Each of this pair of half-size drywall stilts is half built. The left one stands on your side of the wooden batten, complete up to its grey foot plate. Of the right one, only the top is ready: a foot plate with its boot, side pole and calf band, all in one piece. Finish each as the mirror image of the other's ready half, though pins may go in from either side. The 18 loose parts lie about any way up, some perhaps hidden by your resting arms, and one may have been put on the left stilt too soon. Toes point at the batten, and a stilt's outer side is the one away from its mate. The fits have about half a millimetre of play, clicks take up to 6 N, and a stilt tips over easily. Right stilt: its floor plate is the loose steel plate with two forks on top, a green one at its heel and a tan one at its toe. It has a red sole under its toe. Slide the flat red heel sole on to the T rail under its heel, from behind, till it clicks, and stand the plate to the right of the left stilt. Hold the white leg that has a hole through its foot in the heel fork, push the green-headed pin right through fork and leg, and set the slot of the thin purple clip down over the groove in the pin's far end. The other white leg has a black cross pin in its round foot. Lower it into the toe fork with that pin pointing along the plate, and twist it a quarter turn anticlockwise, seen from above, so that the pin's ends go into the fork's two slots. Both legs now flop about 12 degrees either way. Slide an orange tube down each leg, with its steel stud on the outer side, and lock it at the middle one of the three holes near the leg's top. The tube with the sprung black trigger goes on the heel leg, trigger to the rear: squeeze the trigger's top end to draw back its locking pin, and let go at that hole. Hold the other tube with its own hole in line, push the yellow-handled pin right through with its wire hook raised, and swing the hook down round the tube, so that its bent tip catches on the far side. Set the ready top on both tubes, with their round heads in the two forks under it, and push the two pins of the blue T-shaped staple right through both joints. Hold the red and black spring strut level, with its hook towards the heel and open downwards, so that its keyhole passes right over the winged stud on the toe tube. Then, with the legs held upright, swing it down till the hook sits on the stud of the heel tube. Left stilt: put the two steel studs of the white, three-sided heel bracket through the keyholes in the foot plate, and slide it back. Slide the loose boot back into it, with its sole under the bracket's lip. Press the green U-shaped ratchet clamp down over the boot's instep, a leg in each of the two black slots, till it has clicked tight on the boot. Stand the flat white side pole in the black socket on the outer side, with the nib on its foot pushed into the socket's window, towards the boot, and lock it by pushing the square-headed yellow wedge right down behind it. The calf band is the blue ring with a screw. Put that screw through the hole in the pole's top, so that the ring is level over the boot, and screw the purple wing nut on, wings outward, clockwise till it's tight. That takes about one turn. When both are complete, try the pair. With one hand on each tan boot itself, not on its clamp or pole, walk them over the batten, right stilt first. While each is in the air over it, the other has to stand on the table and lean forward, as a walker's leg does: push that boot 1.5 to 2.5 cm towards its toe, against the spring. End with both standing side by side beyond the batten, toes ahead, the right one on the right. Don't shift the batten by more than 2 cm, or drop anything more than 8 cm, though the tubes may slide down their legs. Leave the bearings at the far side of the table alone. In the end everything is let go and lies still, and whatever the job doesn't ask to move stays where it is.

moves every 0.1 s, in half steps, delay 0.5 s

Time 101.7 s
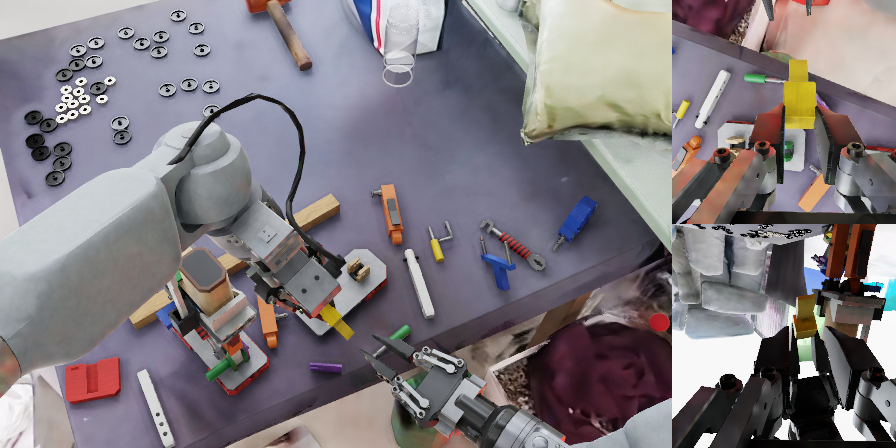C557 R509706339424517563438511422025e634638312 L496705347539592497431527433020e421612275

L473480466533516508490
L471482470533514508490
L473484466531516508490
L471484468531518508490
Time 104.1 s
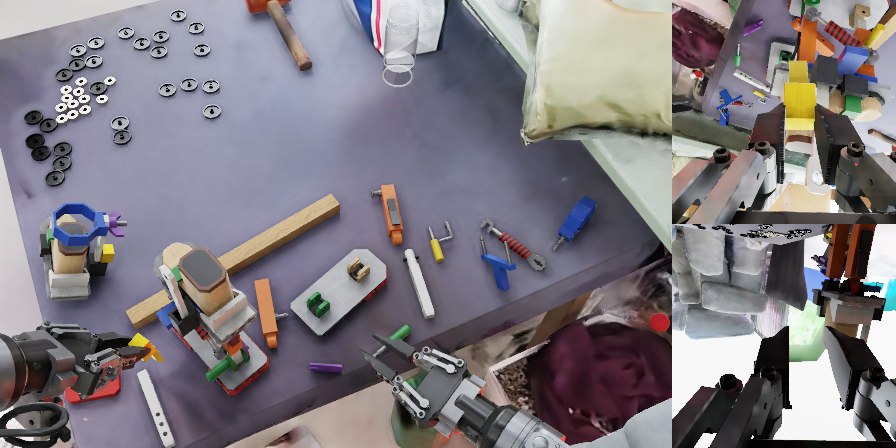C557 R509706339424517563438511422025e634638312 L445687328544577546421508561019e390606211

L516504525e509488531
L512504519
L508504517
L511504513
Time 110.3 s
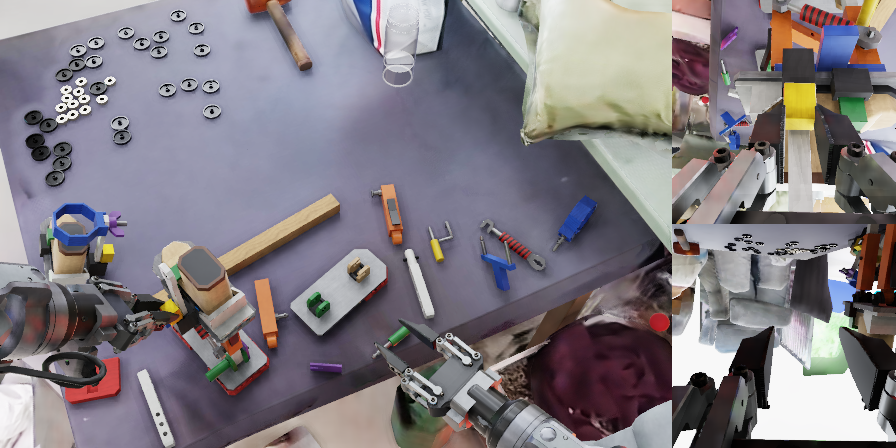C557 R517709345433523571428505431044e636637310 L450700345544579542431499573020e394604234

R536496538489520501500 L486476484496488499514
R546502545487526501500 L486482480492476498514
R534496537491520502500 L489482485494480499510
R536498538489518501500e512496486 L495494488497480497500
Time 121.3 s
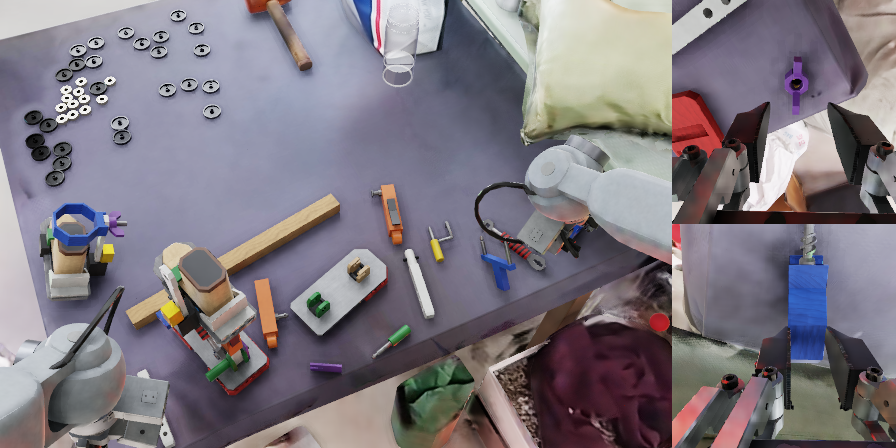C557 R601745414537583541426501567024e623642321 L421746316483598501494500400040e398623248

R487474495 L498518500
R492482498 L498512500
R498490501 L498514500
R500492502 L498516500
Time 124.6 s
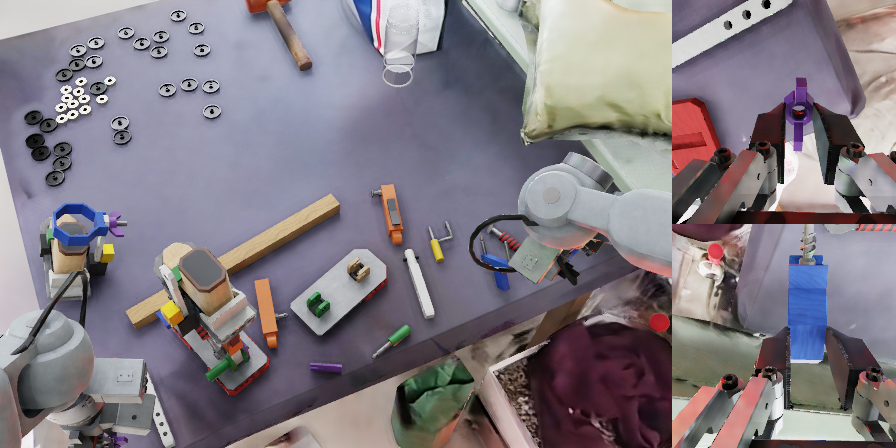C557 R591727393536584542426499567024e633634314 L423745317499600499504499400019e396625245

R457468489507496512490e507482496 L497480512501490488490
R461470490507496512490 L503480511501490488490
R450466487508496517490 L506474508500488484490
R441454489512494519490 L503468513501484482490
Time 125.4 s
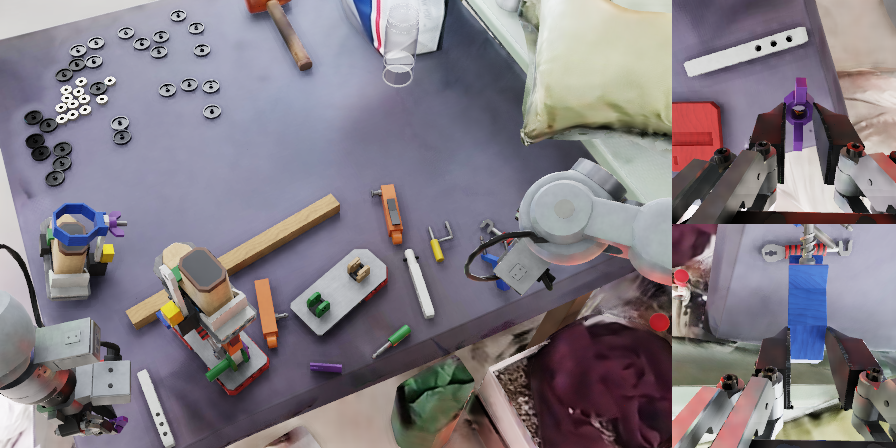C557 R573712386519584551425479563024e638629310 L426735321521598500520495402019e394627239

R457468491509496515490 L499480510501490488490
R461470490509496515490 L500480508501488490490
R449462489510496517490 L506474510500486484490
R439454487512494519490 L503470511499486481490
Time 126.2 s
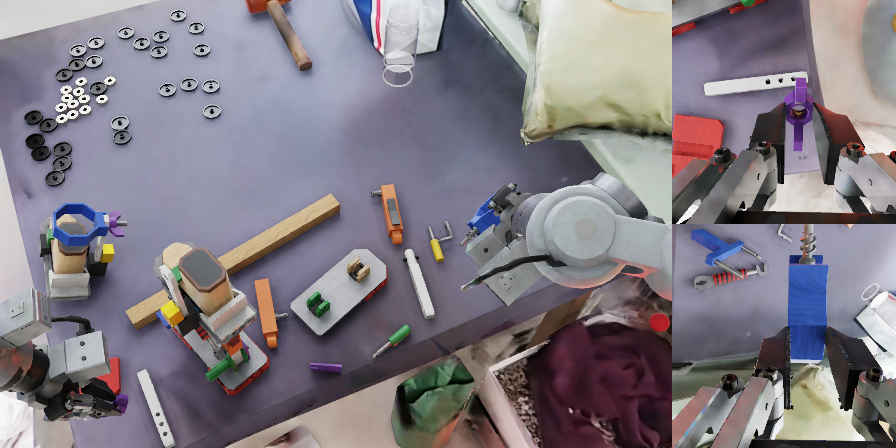C557 R555697383498577564430453554024e641627307 L429726324542591504534488407019e393628235

R456476487507494514490e498520500 L498480508499490489490
R454482484507496514490e494544499 L500480508499490489490
R439484478510496519490 L505472512500486484490
R428480475511494521490 L503470511499484481490
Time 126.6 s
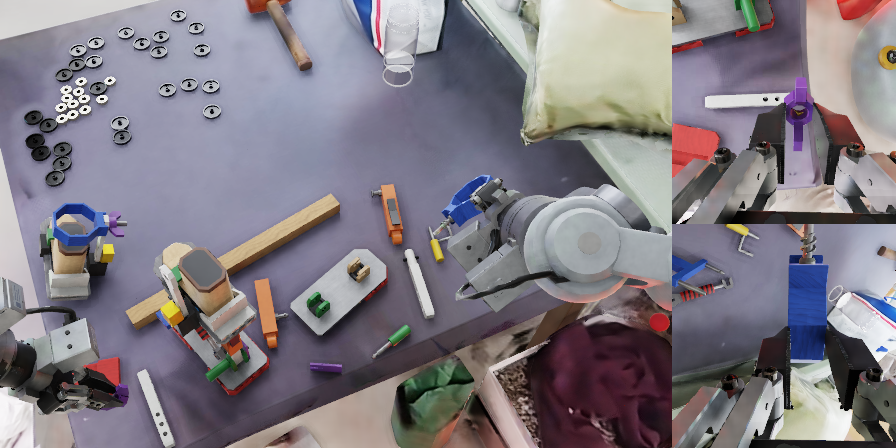C557 R545689382488571569435442549024e640628307 L431721325552585507540483410019e392629234

R454490480506496516490 L499482506499490487490
R454496480506496516490 L500482508499490487490
R439498478510496519490 L506474510500486484490
R427502469509494521490 L503470511499484481490
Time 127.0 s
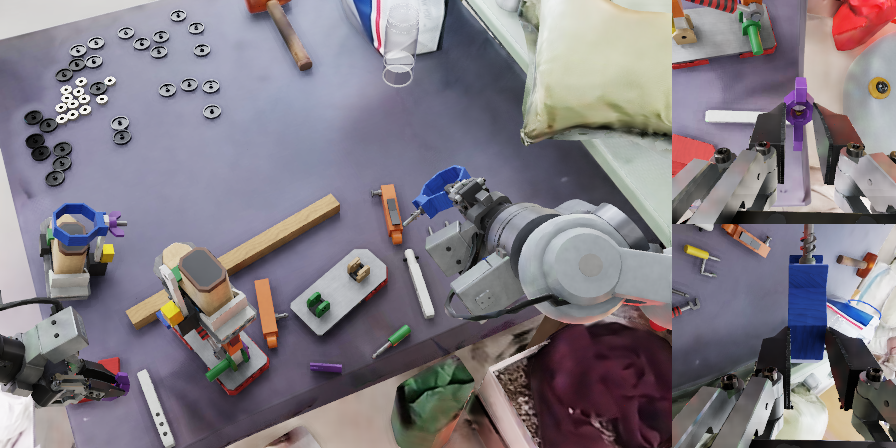C557 R535683380478563574441431542024e640633307 L433716327560579511545478413019e392630232

R452502478507496514490e468584473 L500480506499490487490
R452504478507496514490e466578471 L502482509499490487490
R440504475508496518490 L504474509500486484490
R428508467509496521490 L501472511498484483490e497498487
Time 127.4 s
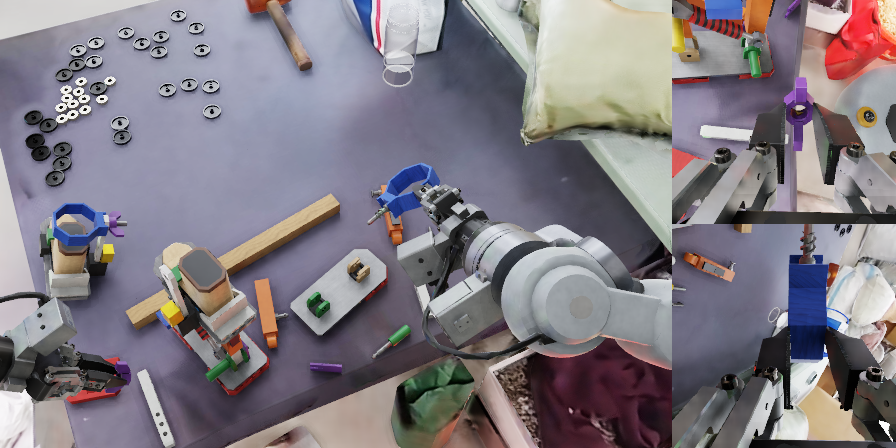C557 R524680377469554578449421534024e635650305 L434711329568572516549472417019e392632230

R450510477505496514490e462568463 L500480506499490489490e498494493
R451516475503496513490 L504480507499492489490
R443502479510498517490 L506474510500488484490
R429510470510494519490e446574437 L506472510499486481490
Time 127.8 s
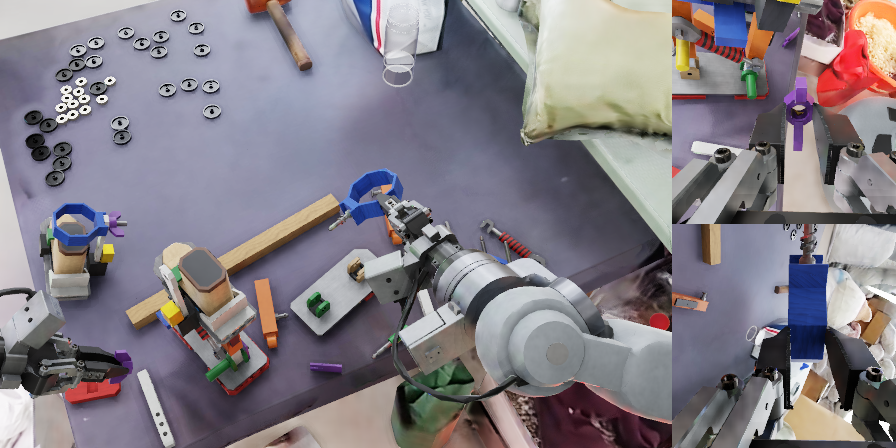C557 R512679373460544581458413527024e628668300 L435706330574564521552466422019e391633228

R450514477505496514490e455566433 L503482505499490487490
R456516478503498513490 L504480507499490487490
R443504479510496517490 L508474508498488483490
R429512470510494519490e441556423 L508472508499486481490
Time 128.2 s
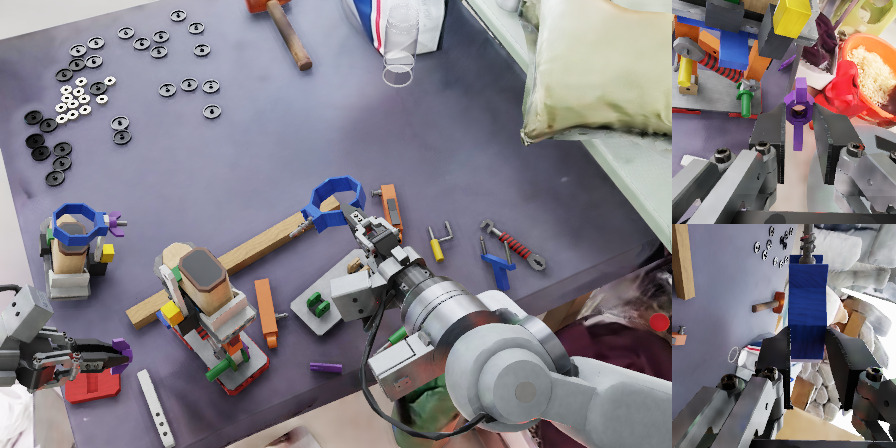C557 R501678369454532583469407519024e620680294 L437701332579556527554459426019e391633226

R452516478505496512490e446552418 L505480505501490488490
R454516480503498513490 L505480505499490487490
R445504482510498519490 L508472510498488483490
R435512471510496517490e442532429 L506474508498488483490
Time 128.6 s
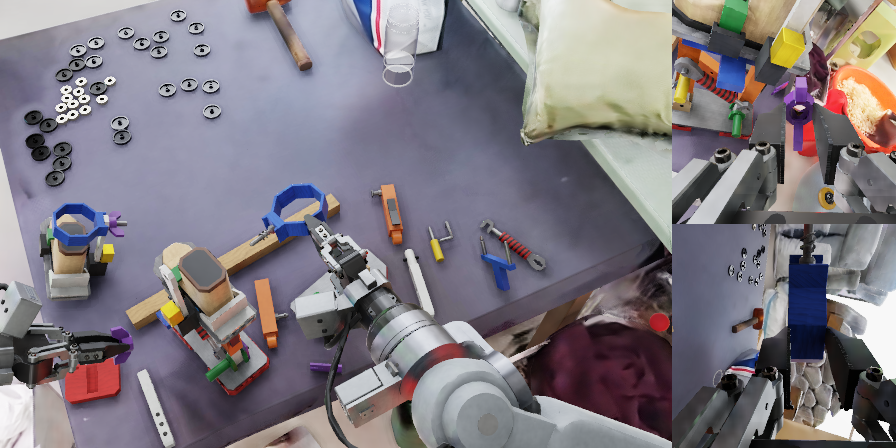C557 R489677364448521583480403512024e611692284 L438696334582547533555452431019e390635223

R450518477505496512490e446528427 L505482503499492487490
R478516490 L507476506500488485490
R498508501 L510470511499486481490
Re487506472 L511472507499488481490
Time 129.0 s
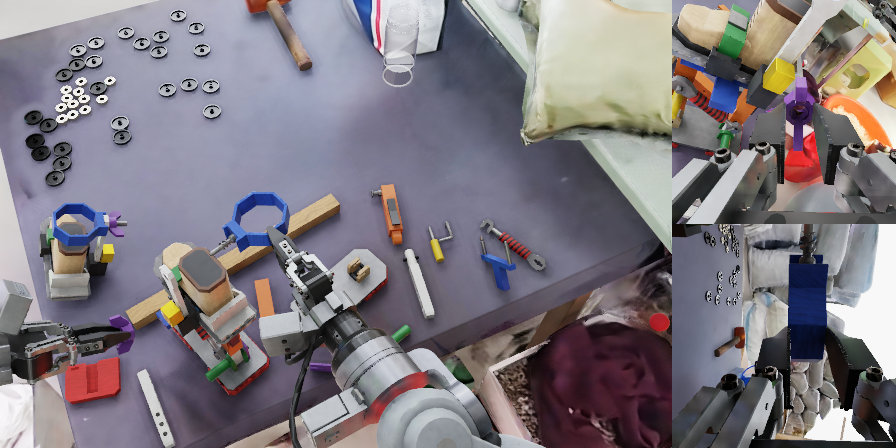C557 R478677360444508583492400504024e601700272 L439691336584537540555446436019e390636220

R499502498e484506467 L507484504499494489490
R502504499 L504486501500494492490
L503484505500492492490
L505486503500492492490
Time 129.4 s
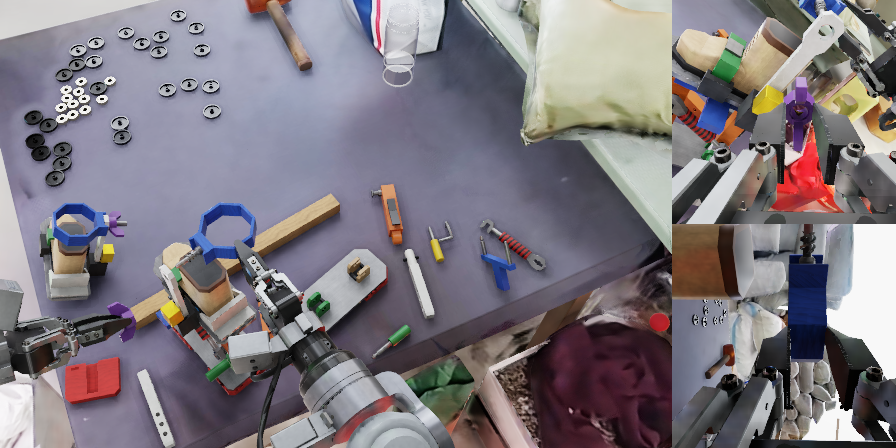C557 R470678357443501582499400500024e593704262 L440686337584527547553439441019e390638217

L505484503500494492490
L505484503500494492490
Re493502488 L503484505500494492490
Re491502487 L503488503500496494490
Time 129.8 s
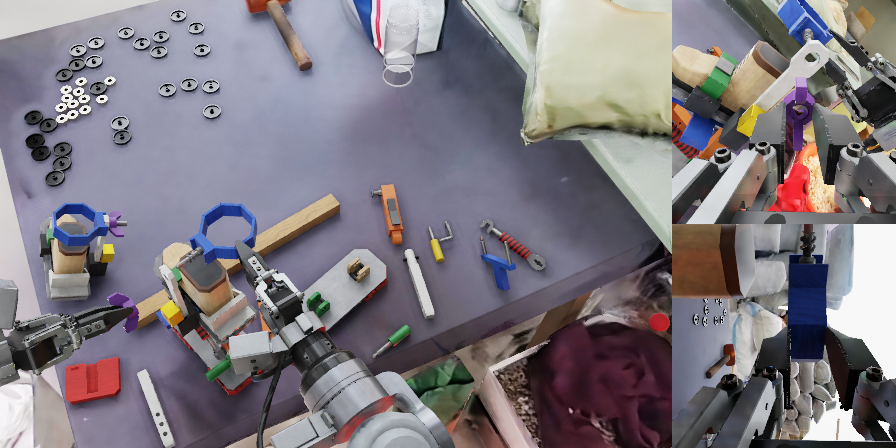C557 R470679357443501582499400500024e592705258 L441683338583520552551434445019e390639214

L502494500
Le498490501
Le498490501
hold
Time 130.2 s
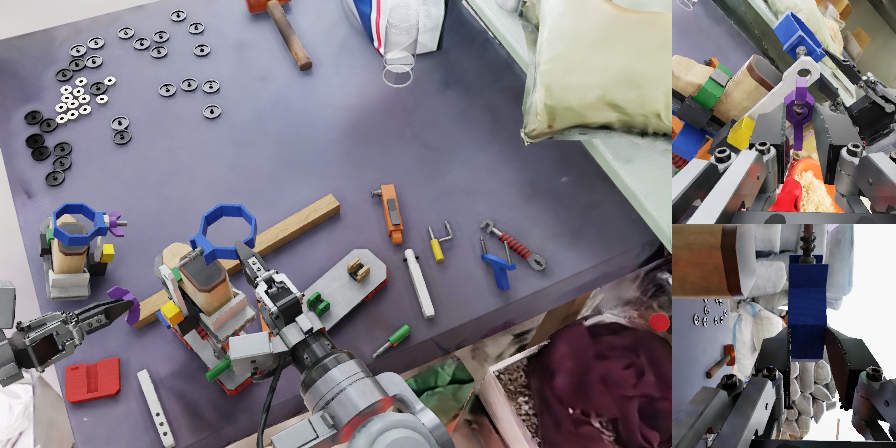C557 R470679357442501582499400500024e592705258 L442680339581515556549430448019e390639212

hold
hold
R493500496500496498490
R488500491500494498490
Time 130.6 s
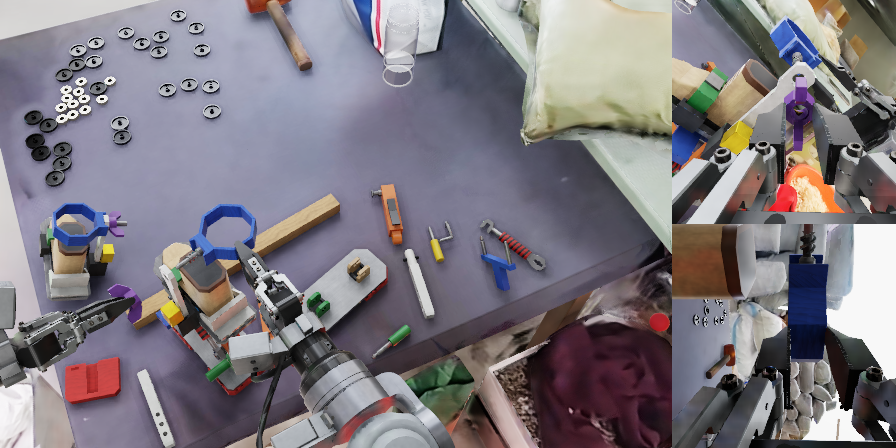C557 R470679357442501582499400500024e591705257 L443679340581514557548429449019e390639211

R493500494
R492500492
R488500489
R490500491
R490502491
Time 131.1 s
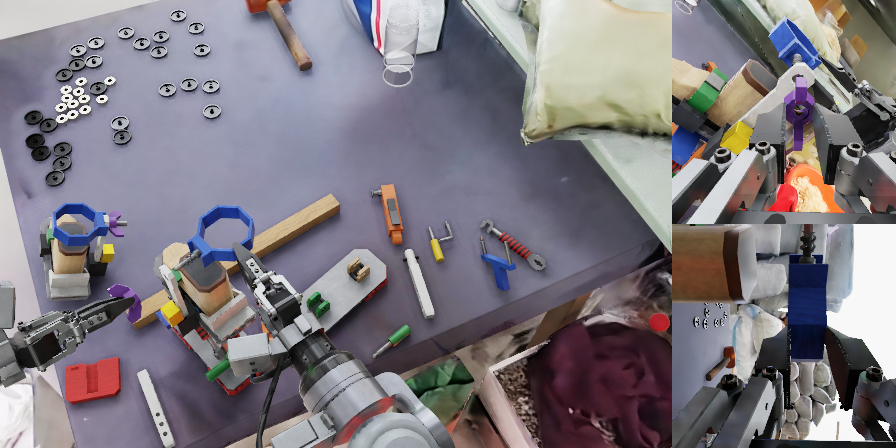C557 R470679356441501581498400500024e591705257 L443679340581514557549429449019e390638211

R488502491
R490502491
R495500497
hold
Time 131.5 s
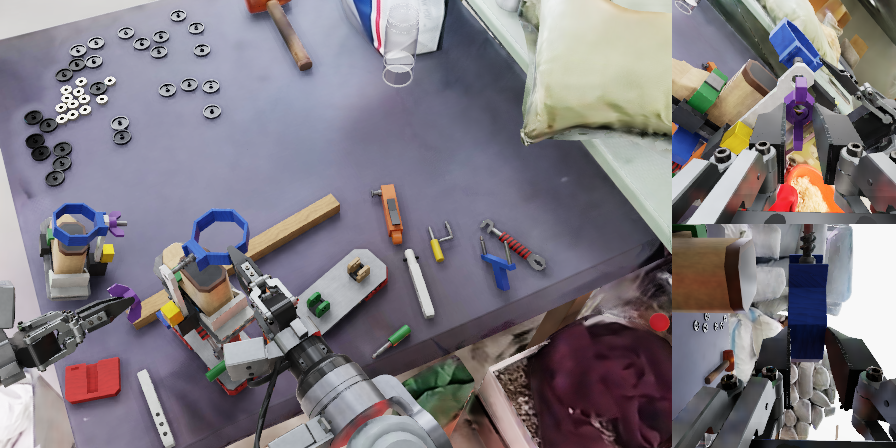C557 R468679355440501580498400500024e591705257 L443679340581514557549429449019e390638211

hold
hold
R493500494500498498490
R490500489
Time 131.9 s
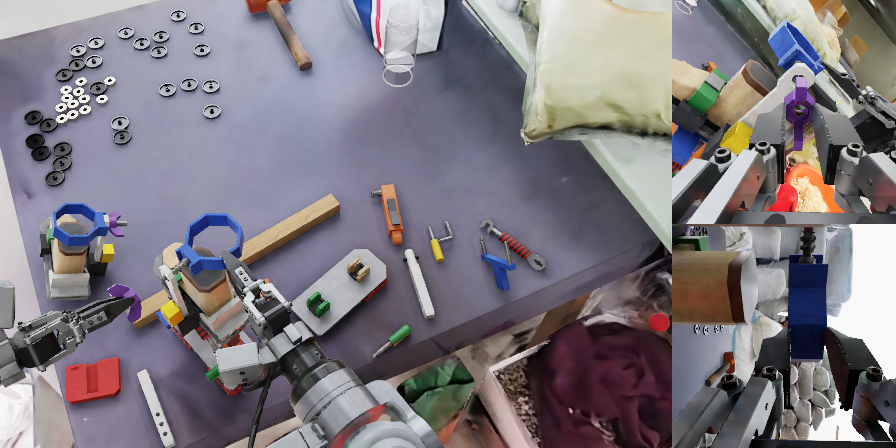C557 R467679353440501580498400500024e590705256 L443679340581514557549429449019e390638211

R488500489
R486500488
R488502489
R488502489
R488502489500498498490
R486502488
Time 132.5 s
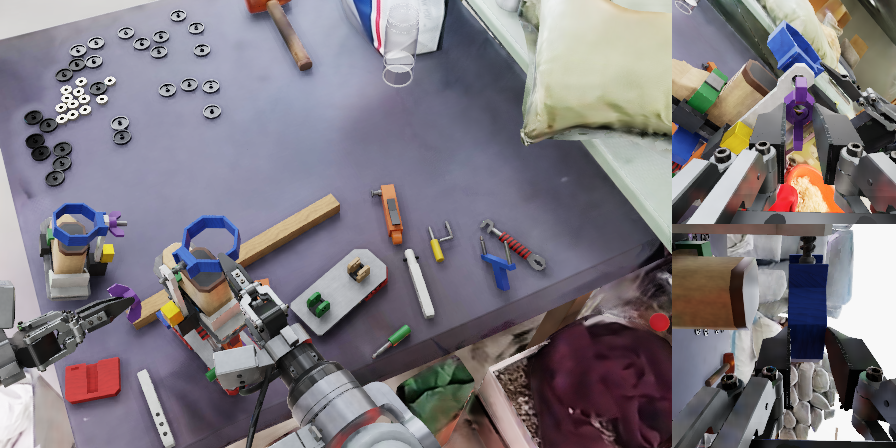C557 R466679352440501580497400499024e589705256 L443679340581514557549429449019e390638211

R488500489
R488500489500500498490
R491500494
R493502496
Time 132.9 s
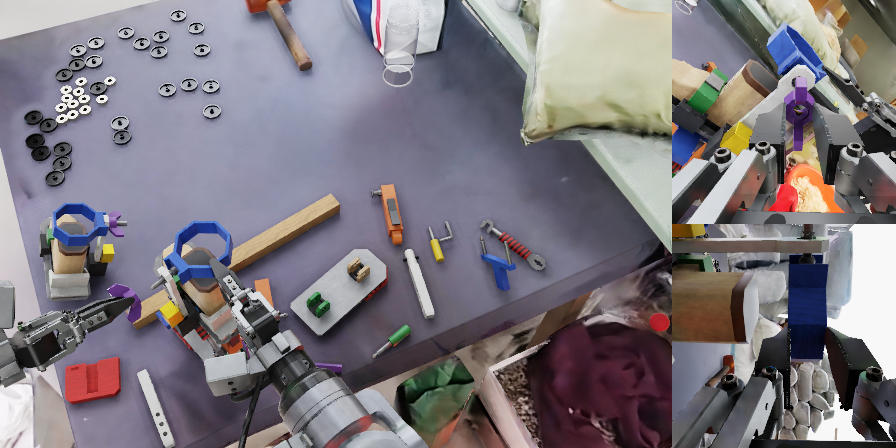C557 R464679350440501580497400499024e588706256 L443679340581514557549429449019e390638211

R497502497
hold
hold
L503502503500500498490
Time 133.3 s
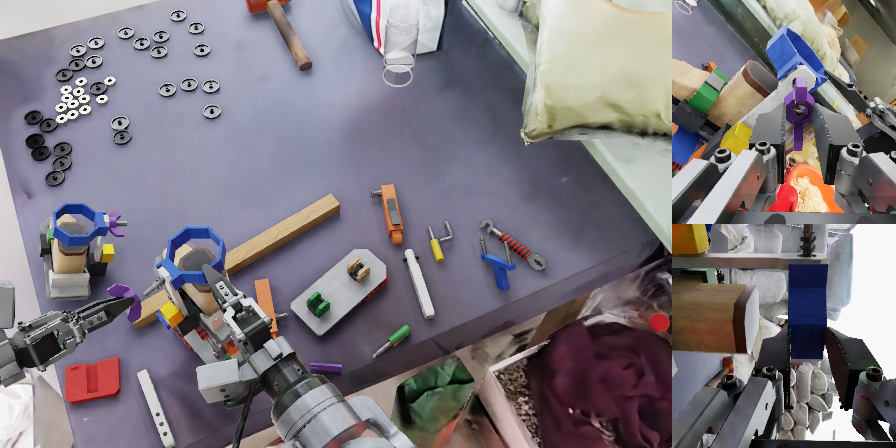C557 R462679349440501580496400499024e587706256 L443679340581514557549429449019e390638211

L509504504
L514506503500498498490
L514506503
L512504501
L506500501
hold
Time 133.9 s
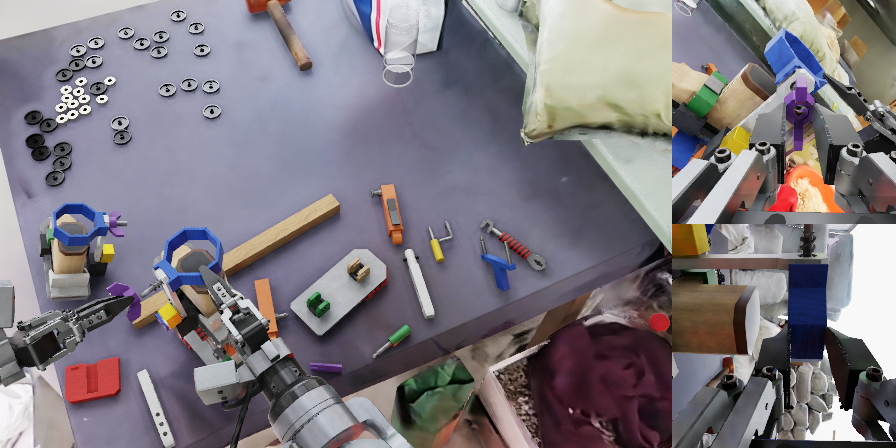C557 R461679348439501580496400499024e586706256 L443678340581513558548429448019e390638211

hold
hold
hold
L504502501500500498490
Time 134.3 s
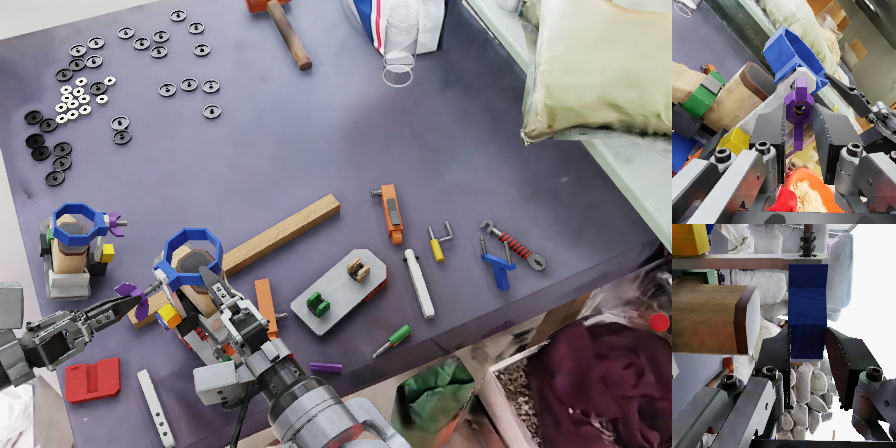C557 R461679348439501580496400499024e586706256 L444679340580512558548429449019e390639211

L504504501
hold
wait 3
L501500502
L505500505
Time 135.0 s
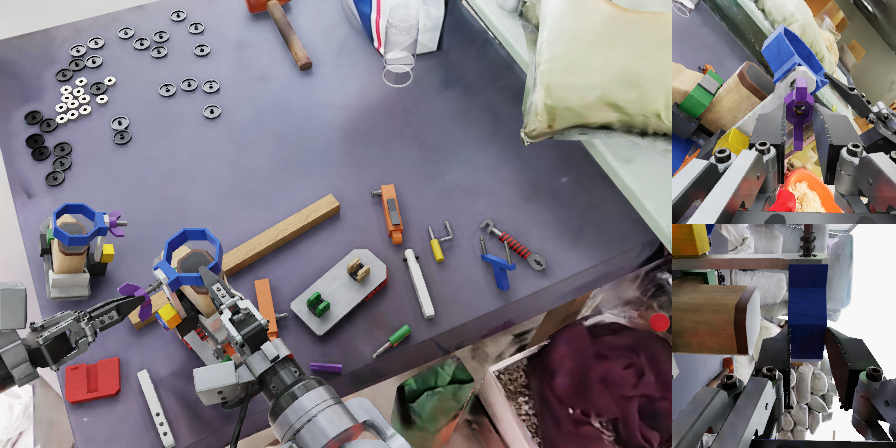C557 R461679348439501580496400499024e586706256 L445679340580512558548429449019e390639212

L508500508
L508500508
L505500503
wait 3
L503500503500498500490
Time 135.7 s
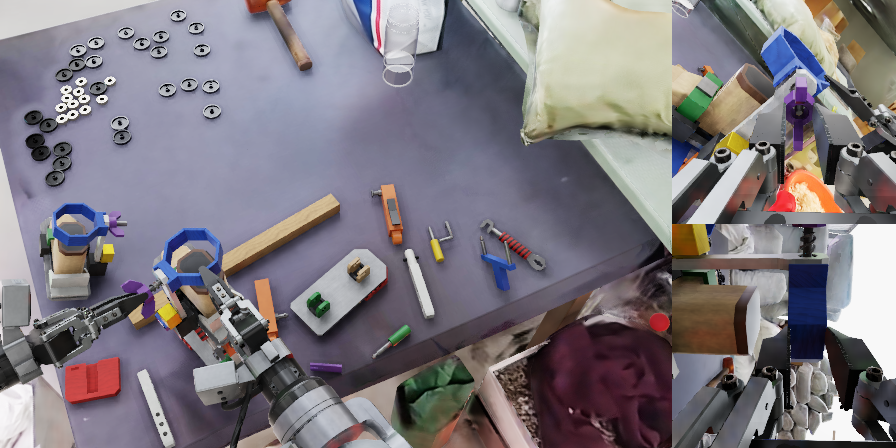C557 R461679348439501580496400499024e586706256 L446679341580511558548429448019e390640212

L507500506
L507500506
L506500508
L505500505
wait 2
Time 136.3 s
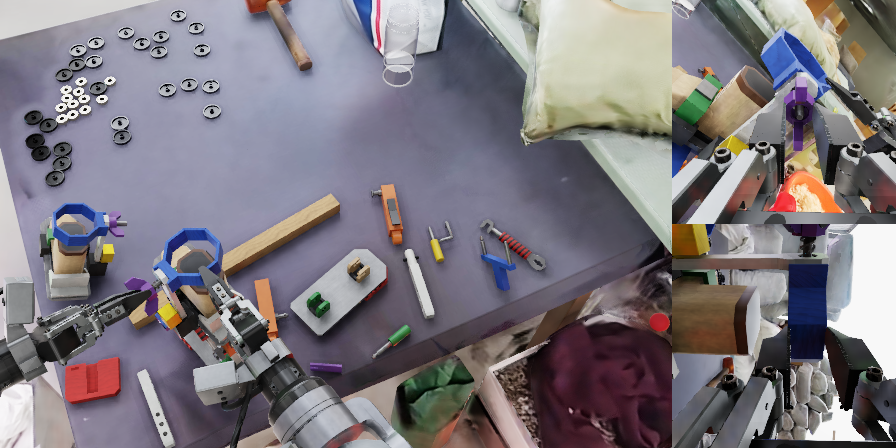C557 R461679348439501580496400499024e586706256 L447679342580512559548429449019e390640213

hold
L501500502514500512490
L501502502525500523490
L502502500526500527490
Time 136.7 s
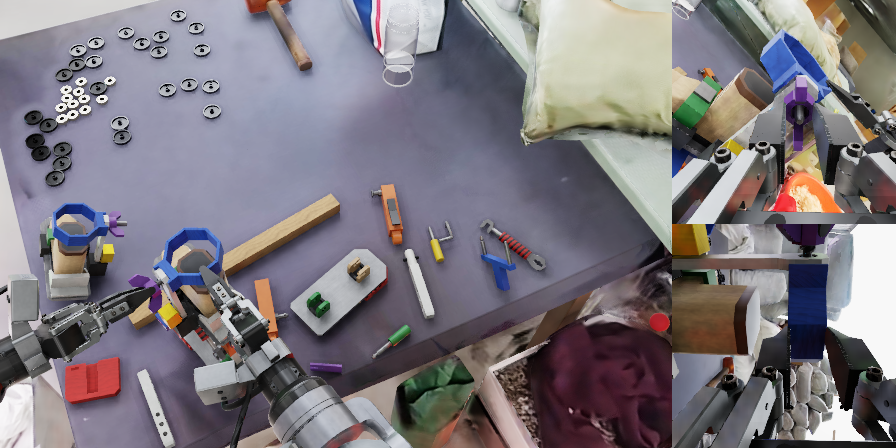C557 R461679348440502580496400499024e586706256 L448679343580511559548429449019e390640213

L502502500526498527490
L502502500526498527490
L502502499529500526490
L500502498527500525490
L500502498526498527490
L500502498526498527490
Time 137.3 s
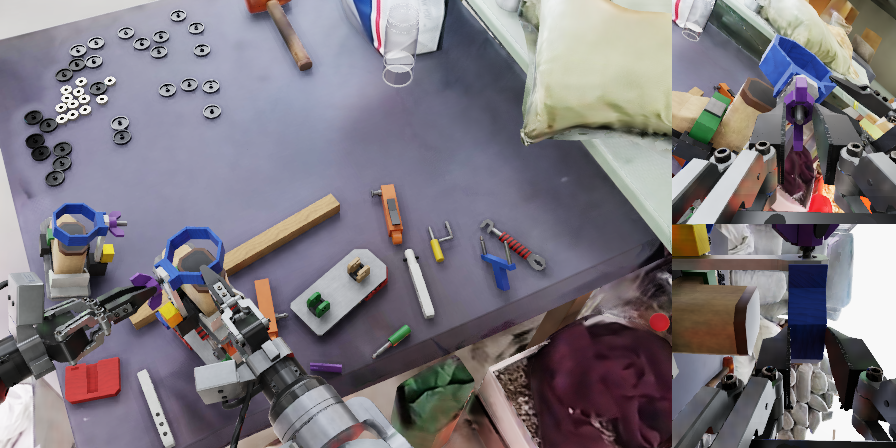C557 R461679348440501580496400499024e586706256 L448679344578514561558447438019e390639212

L500502500526500527490e502508484
L500502500527500525490e502510484
L500500500527498525490
L500502498526498527490
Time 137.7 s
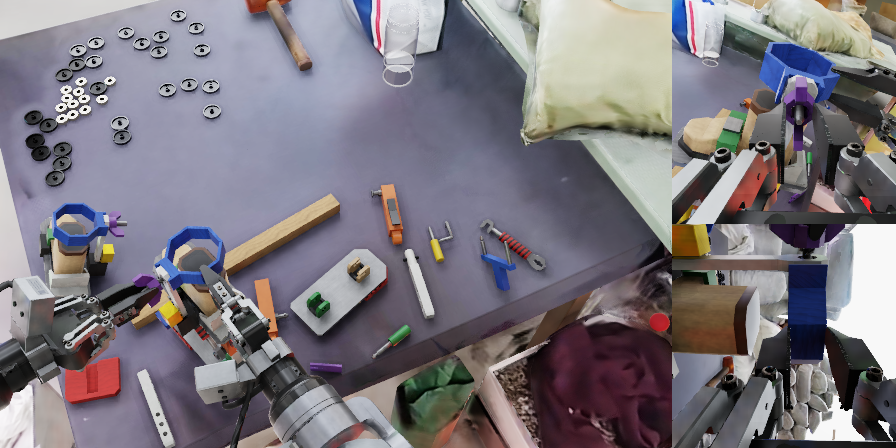C557 R461679348440501580496400499024e586706256 L448679344574516565567473430019e390639209

L500502498526498527490
L500502498527498525490
L500502500527500525490
L500502500527500525490
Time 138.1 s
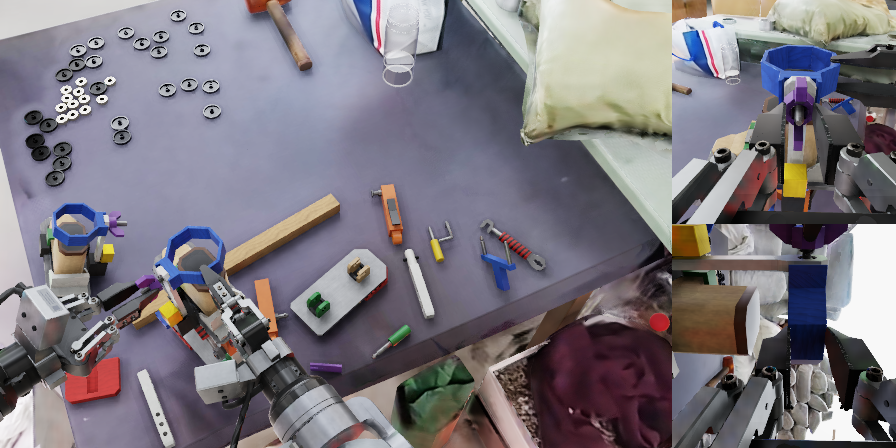C557 R461679348440501580496400499024e586706256 L448679344571516569570501428019e390640206

L498502500527498525490
L499502498526498527490
L500500498526498527490
L500500500527498525490e505518487
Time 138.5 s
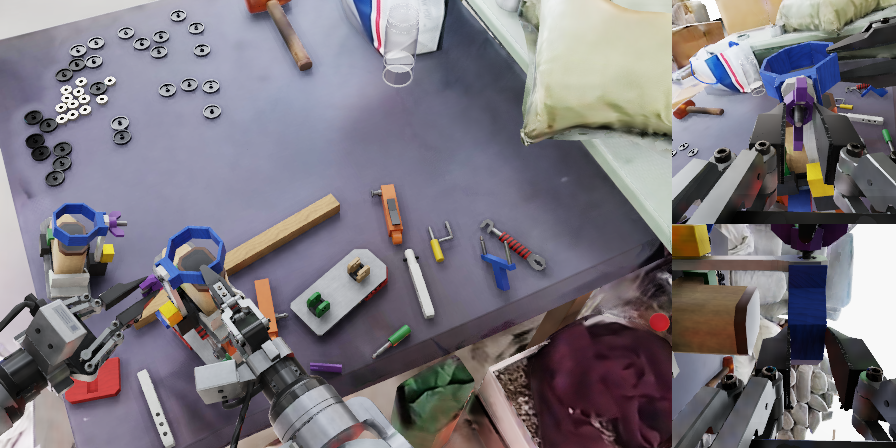C557 R461679348440501580496400499024e586706256 L448679345567516573567530432019e390639204

L500500500527500525490e505522487
L498500500527500525490
L500500500527498525490
L500500500529498526490
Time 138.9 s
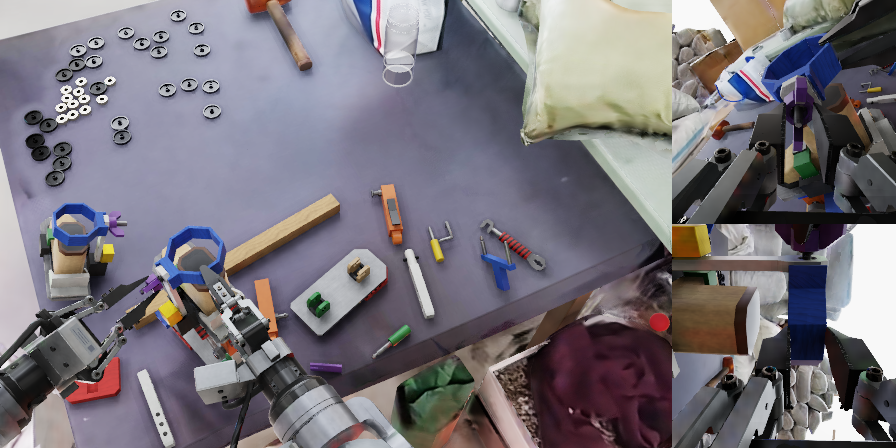C557 R461679348440501580496400499024e586706256 L448679345563514576559556441019e390640202

L500500500529498526490
L500500502527498525490
L500498502526498527490
L500498502526498527490
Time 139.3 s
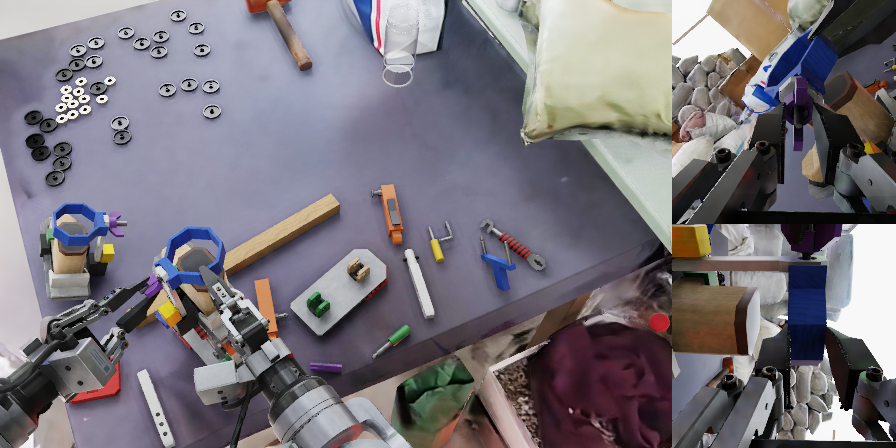C557 R461679348439501580496400499024e586706256 L448679345561510579546577455019e391643201

L500498502527498525490
L500498502529500526490
L500498502529500526490
L499498504527498525490
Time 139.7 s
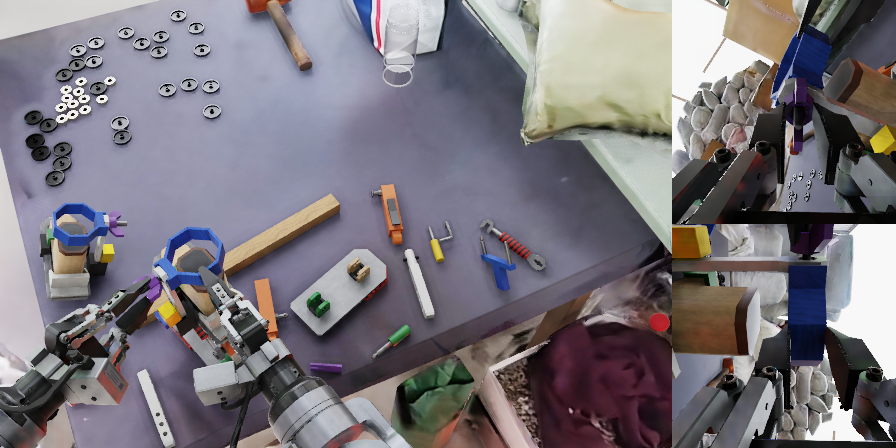C557 R461679348439501579496400499024e586706256 L448679344558505581529592473019e391645200

L499498504527498525490
L500498502528498528490
L500496502529498526490
L500496502529498526490e507520504
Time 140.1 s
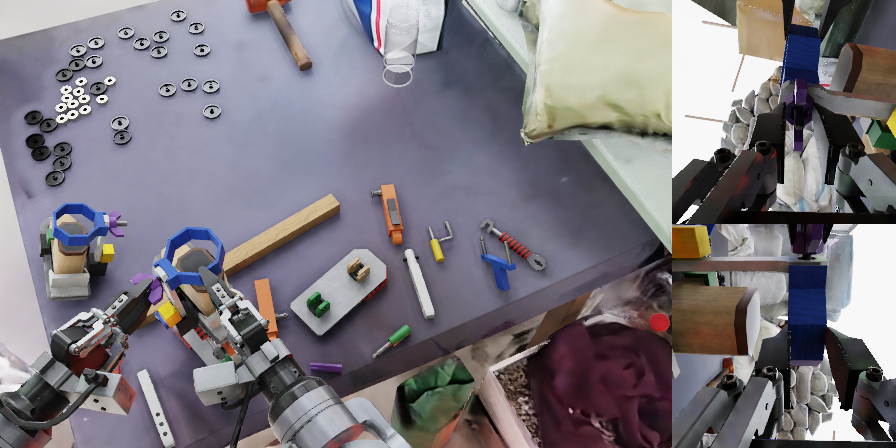C557 R461679348439501579496400499024e586706256 L448679344558500582510599493019e392647200

L500496502529498526490e507522504
L500496502529500526490
L500496502527500525490
L500496502527498525490
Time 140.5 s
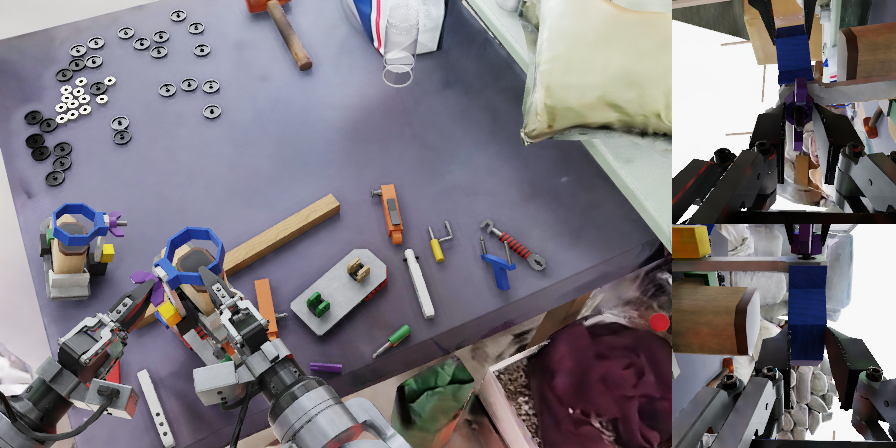C557 R461679348439501580496400499024e586706256 L448679344557495582490599513019e393649201

L500496502529498526490
L500496502529498526490
L500496502529500526490
L500496502528500528490
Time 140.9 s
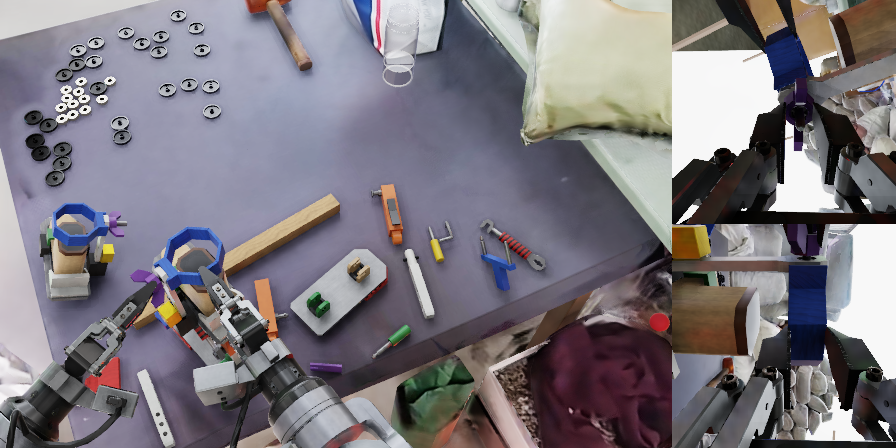C557 R461679348439501580496400499024e586706256 L448679344559490580471590533019e394652202

L500496502530498528490
L502496500530498526490
L502496500529500526490
L502496500529500526490
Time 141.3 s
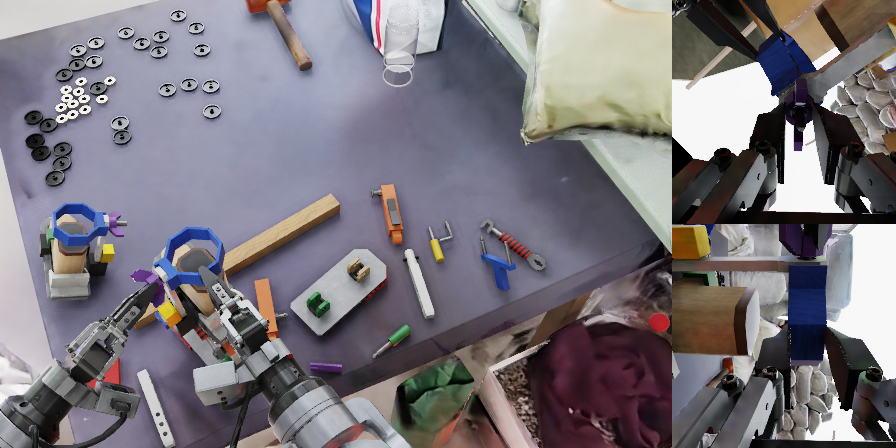C557 R461679348439501580496400499024e586706256 L449679344560485578455575549019e394654204

L502494500528500528490
L502494500528500528490
L502494500530500526490e508516508
L502494500529500526490e508520508
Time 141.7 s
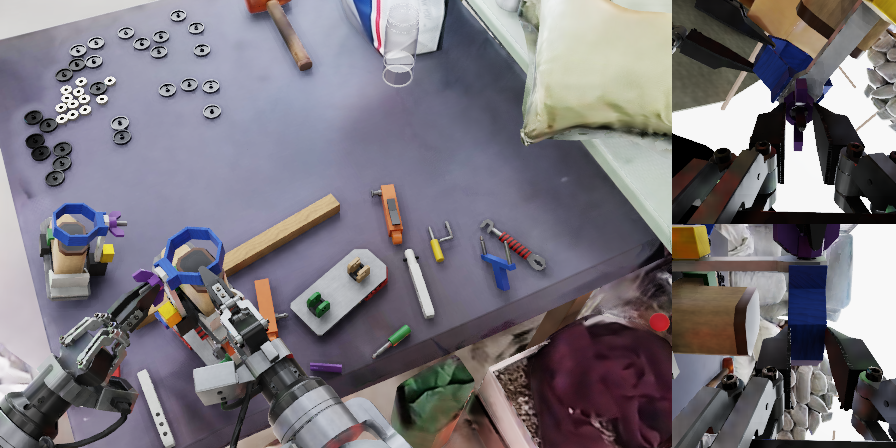C557 R461679348439501580496400499024e586706256 L449679344563482575441552562019e395656207

L502494500529500526490
L502494500530500526490
L502496500530500526490
L502494500529500526490e512522503
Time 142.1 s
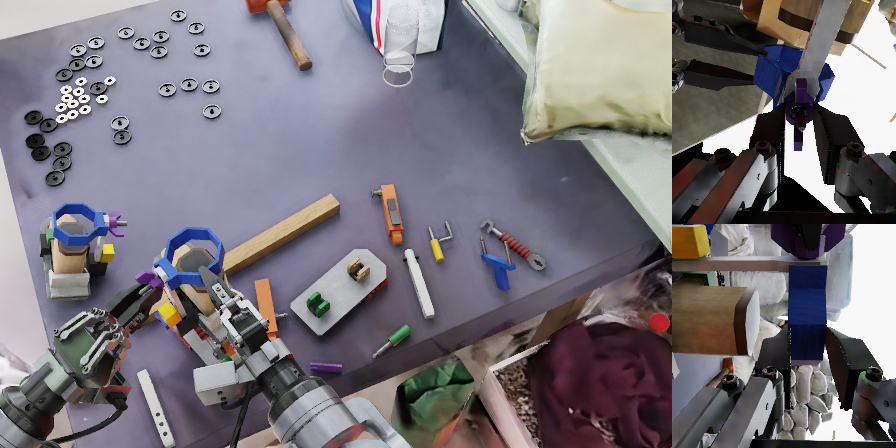C557 R461679348439501580496400499024e586706256 L449679344567480572433526569019e395657209

L504494499529500526490e515530500
L502494499530498526490
L502494499530498526490
L504496499529500526490
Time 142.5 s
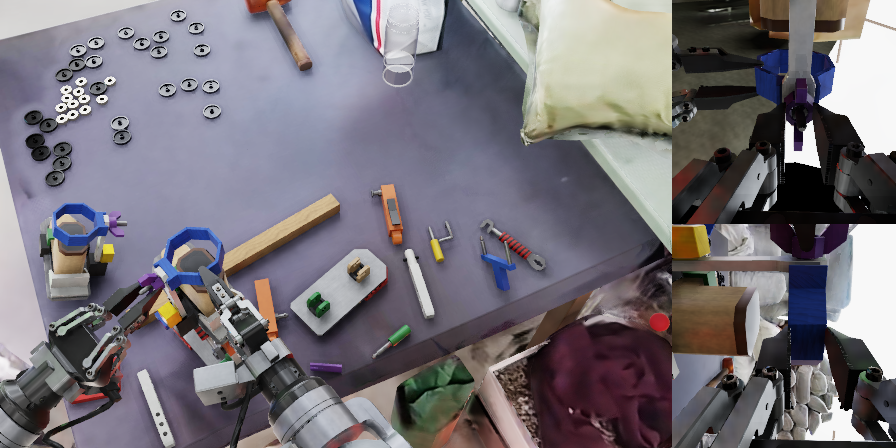C557 R461679348439501579496400499024e586706256 L449679344570479568430498572019e397660211

L502494499529500526490
L500492498517500513490e546566499
L500494498506500501490e521530499
L502496499
